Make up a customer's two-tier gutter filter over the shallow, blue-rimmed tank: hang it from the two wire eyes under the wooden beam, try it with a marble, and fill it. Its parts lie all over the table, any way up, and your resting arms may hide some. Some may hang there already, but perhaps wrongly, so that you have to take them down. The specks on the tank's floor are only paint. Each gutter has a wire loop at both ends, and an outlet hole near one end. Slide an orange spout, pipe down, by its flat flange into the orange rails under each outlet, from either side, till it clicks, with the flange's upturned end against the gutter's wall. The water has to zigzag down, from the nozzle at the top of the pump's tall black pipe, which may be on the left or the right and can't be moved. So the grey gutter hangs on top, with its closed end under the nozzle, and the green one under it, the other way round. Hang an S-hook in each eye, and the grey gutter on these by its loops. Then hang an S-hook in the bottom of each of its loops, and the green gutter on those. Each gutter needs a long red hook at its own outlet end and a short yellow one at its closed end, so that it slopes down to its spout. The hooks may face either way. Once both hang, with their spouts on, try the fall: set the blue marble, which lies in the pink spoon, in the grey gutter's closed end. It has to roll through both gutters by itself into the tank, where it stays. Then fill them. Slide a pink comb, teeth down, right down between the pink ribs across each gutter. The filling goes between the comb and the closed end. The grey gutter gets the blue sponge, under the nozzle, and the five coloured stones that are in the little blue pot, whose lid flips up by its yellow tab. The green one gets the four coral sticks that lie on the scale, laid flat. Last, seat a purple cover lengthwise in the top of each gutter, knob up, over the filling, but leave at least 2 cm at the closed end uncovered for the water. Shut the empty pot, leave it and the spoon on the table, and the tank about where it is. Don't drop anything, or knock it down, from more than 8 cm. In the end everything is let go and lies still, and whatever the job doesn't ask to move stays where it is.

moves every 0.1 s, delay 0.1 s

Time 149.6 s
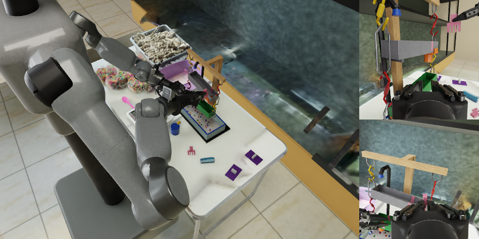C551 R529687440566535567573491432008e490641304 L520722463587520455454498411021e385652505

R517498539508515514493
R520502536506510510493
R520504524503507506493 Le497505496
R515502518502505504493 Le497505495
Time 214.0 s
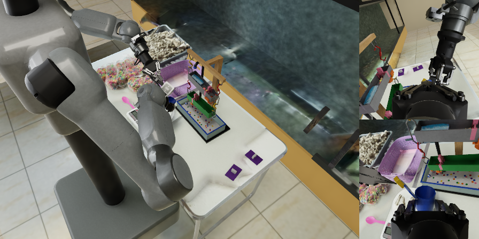C551 R489719451513575565574536444045e493648316 L487695452555551434418522448000e359638513

L521507500e518516493
L519512499e517516492
L518513499
L514517499
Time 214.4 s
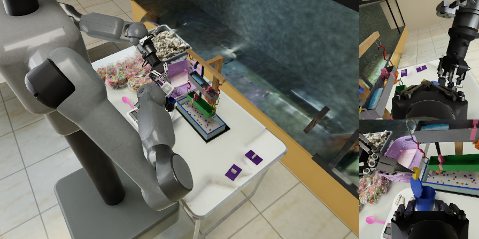C551 R489719451513575565574536444045e493648316 L495697452555551435418522448000e366644511

L512519498
L508521497
L506522497
L503521497
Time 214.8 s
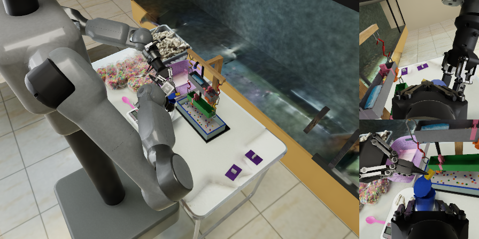C551 R489719451513575565575536444045e493648316 L500704451556551435418523448000e371647509

L500520497
L499512497
L499506498
L499502499
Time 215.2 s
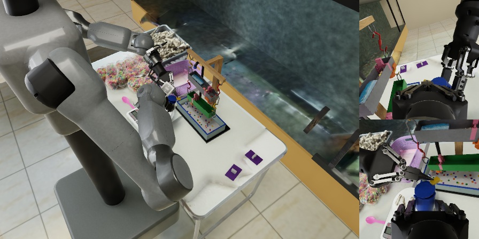C551 R489719451513575565575536444045e493648316 L500709451556551435418522448000e373649507

L499502499
L499502499
L499502499
L499502499
L499502499
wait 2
L499502499
L498503499501499501500
L497504499
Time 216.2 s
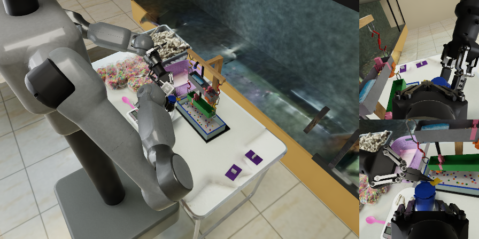C551 R489719451513575565575536444045e493648316 L500710450556552435418522447000e372649507

L496502498
L496503500
L496504500
L496504500
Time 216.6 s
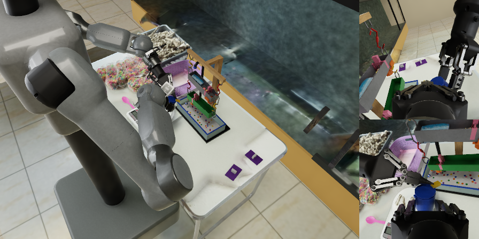C551 R489719451513575565575536444045e493648316 L499712450556552436418522447000e372650507

L496504501
L497503501
L498502501
L498502502
